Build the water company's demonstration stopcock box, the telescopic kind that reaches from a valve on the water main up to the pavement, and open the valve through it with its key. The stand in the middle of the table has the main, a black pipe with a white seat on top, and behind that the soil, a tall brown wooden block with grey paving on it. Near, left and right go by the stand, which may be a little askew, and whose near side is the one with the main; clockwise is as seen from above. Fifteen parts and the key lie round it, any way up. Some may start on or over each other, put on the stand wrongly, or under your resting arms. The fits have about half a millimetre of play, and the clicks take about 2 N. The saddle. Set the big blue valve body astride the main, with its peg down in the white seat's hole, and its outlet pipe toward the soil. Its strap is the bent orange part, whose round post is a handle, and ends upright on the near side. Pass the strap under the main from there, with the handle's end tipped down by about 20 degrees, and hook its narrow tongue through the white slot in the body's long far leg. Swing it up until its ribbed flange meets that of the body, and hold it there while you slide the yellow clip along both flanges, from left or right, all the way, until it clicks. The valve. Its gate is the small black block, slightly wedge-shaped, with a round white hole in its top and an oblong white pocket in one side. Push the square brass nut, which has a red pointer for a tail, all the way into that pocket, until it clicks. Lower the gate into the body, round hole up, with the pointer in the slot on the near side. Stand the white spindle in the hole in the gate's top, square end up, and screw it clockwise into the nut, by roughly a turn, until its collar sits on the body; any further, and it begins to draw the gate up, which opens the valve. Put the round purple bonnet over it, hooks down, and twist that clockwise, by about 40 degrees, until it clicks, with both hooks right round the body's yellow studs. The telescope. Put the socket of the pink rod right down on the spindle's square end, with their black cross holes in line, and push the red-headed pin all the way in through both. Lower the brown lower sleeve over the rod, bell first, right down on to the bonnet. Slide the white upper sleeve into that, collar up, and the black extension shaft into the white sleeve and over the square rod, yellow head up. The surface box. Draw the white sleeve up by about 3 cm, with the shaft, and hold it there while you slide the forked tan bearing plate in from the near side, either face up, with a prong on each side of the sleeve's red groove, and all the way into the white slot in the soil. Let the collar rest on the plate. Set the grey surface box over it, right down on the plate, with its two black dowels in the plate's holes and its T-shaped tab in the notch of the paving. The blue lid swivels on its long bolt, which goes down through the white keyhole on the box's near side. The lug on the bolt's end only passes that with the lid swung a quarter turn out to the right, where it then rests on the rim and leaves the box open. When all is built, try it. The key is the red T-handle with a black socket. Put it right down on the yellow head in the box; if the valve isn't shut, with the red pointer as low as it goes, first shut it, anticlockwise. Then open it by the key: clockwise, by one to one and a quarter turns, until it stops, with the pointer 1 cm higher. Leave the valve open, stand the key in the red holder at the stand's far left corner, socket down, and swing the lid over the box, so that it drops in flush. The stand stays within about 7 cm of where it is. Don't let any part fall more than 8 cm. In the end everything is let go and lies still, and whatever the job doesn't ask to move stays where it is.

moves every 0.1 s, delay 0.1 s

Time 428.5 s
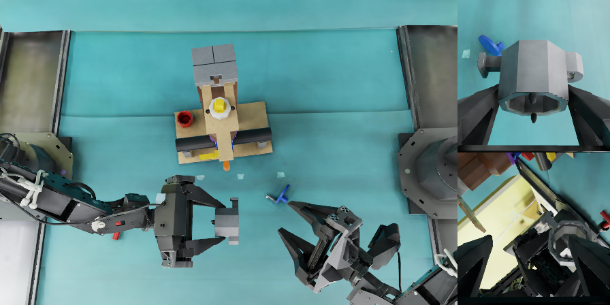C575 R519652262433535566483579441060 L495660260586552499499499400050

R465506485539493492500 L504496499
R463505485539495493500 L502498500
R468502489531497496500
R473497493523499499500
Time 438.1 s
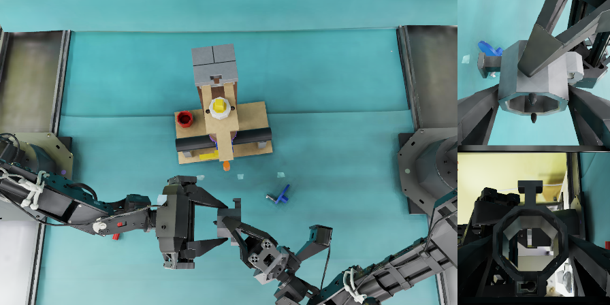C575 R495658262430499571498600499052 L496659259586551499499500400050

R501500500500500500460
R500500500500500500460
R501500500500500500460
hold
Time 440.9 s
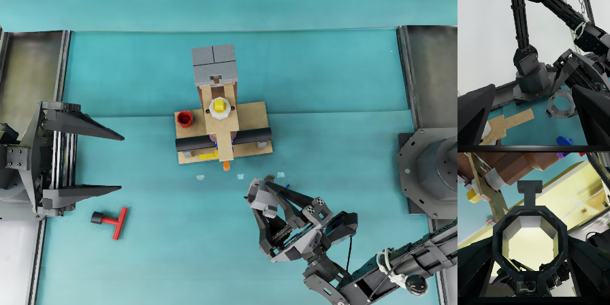C575 R511650274439505579452578459049 L460609277599490486490534406061

R523488521474513531490 L469467524482494514500
R521489521474513531490 L470469522476493517500
R518490521475514531490 L476476518478492517500
R515490521476515532490 L482483515482493516500
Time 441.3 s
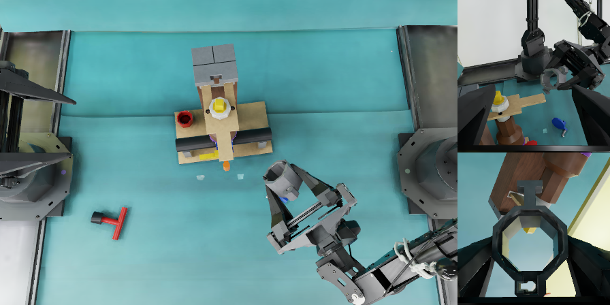C575 R519646281449509585422536449049 L448599286600503495494512401061

R512491519477516532490 L492490509491495510500
R510491517477516533490 L499494505496497504500
R507490515478517535490 L503497500
R505489513478518535490 L504498499
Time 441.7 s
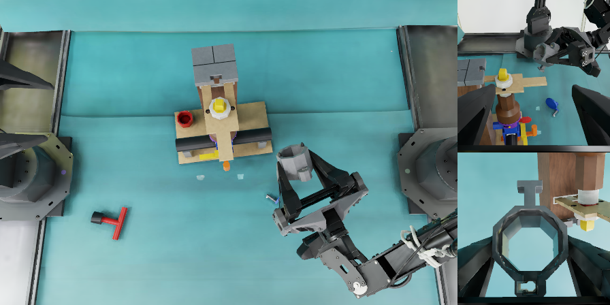C575 R524642287460515590408488462049 L444596289599513500500501400061

R501489512479518535490 L504497499
R499489511480519536490 L504497499
R498492507487513523490 L505499499
R498496503493506511490 L504500499
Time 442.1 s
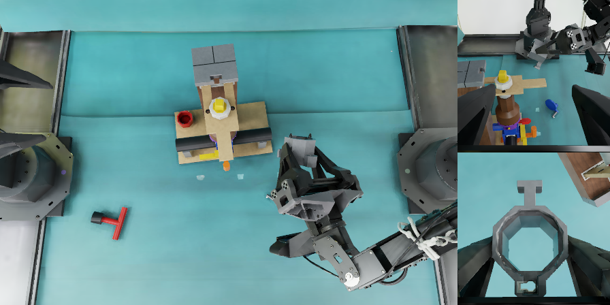C575 R526639292472522593417445488049 L444595289599513500500501400061

R497498499497502504490 L502500499
R497498499498501503490
R497498499498501503490
R496499499498501503490
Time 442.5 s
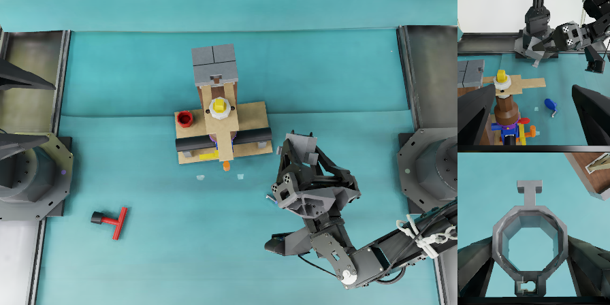C575 R526639292473524593419442492049 L444595289599513499499501400061

R497499500
hold
hold
hold
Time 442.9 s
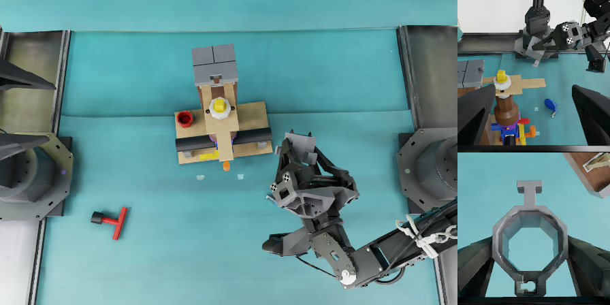C575 R525638292474524593421440493049 L445595289599513499499500400061

R498498502493507513490
R497495505487514526490
R495492508485519533490
R494492508485520533490
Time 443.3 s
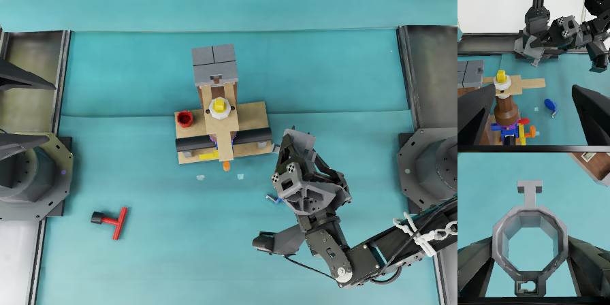C575 R524637293478529593436424508049 L445595289599513499499500400061

R492492506486521533490
R491492505486522533490
R488492504487522533490
R486491504487522533490
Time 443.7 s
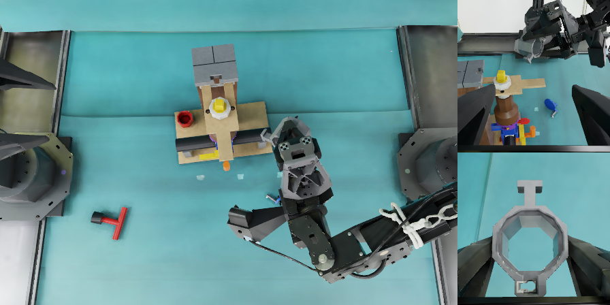C575 R521634295488539591480409536049 L445595289599513499499500400061

R484492503488522533490
R482491502488523534490
R480491501488523534490
R479491500488523533490
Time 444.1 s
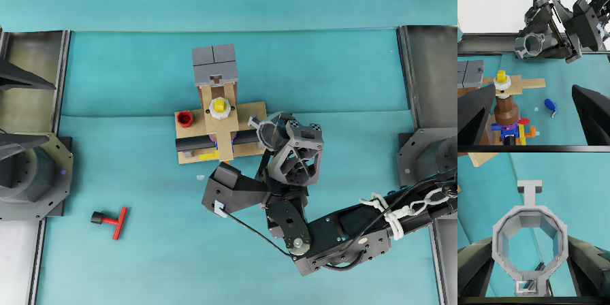C575 R516630296495549587531418548049 L445595289599513499499500400061

R477491500488523533490
R475490499489524533490
R473490499489524533490
R471490498488524533490
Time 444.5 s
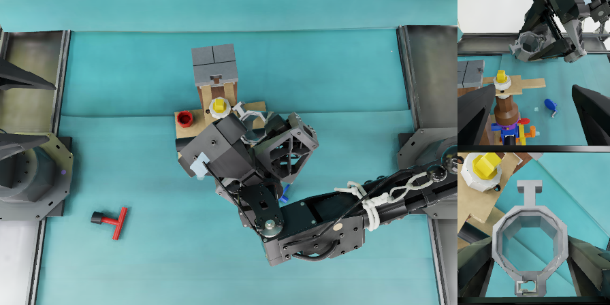C575 R507627296497559580575448541049 L445595289599513499499500400061

R469489499488523533490
R466489500488523533490
R473492514490517526490
R480493529493511518490
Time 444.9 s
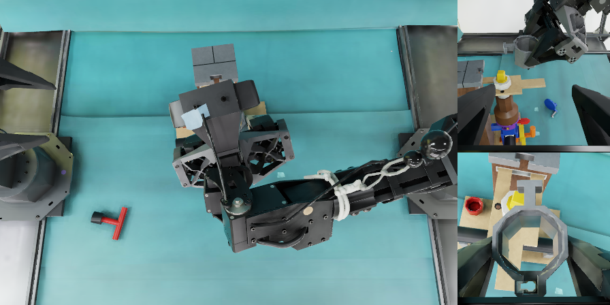C575 R497624296493568573597489519049 L445595289599513499499500400061

R489500535496506509490
R495505534499502504490
R498512519
R501513507
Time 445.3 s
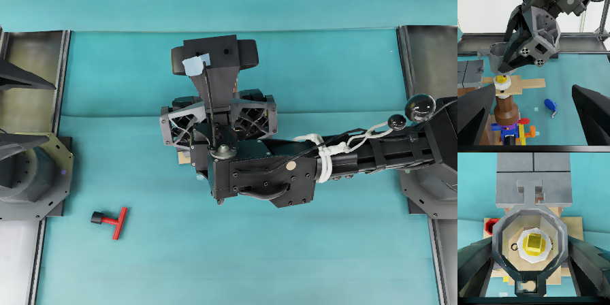C575 R492625307492571570599500511049 L445595289599513499499500400061

R502509501
R502506498
R502500498
R503496498
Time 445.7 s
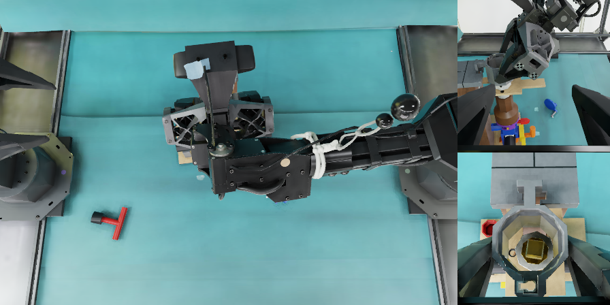C575 R492631308492571570599500511049 L445595289599513499499500400061

R503495498
R503495498
R502495498
R502494498
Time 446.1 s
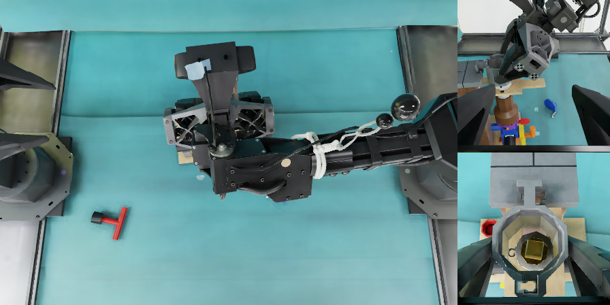C575 R492631308492571570599500511049 L445595289599513499499500400061

R502496498
R501497499
R500498499
hold
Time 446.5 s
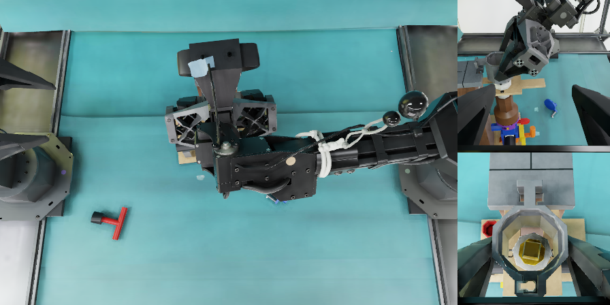C575 R493630309491571570599501511049 L445595289599513499499500400061

hold
hold
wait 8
R501500500
R501501501
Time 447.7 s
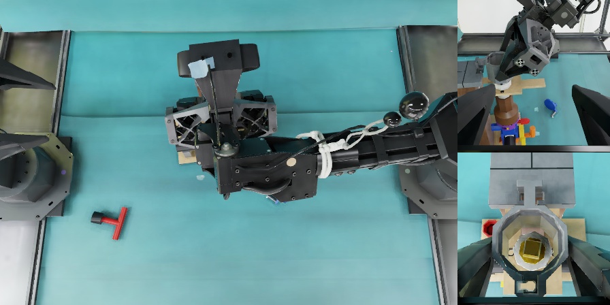C575 R493630308491571570599501512049 L445595289599513499499500400061

R501502501
R501502500
R500503500
R500503500
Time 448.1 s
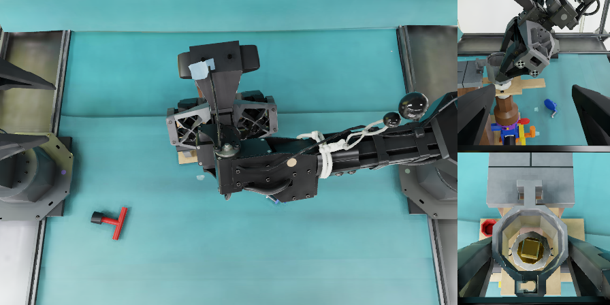C575 R493630308491571570599501512049 L445595289599513499499500400061

R500503500
R500503501
R500505500
R500507499
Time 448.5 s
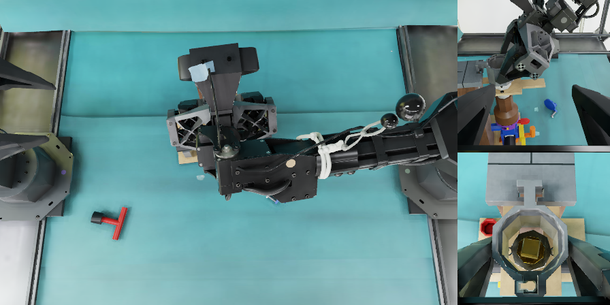C575 R493632308491571570599500512049 L445595289599513499499500400061

R500507500
R500505500
R499506500499501500490
R499507499
